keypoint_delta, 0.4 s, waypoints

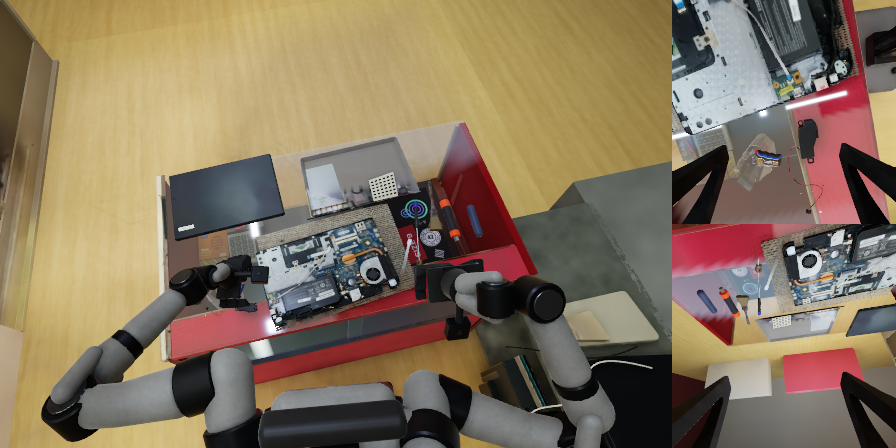R 195 801 308, -11 81 57, -99 -5 -12, 89. L -263 1062 367, 31 95 5, -1 5 -100, 90. Camera 1162, -2 88 47, 100 2 0

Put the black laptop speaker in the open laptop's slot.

L498522477490498490473513490
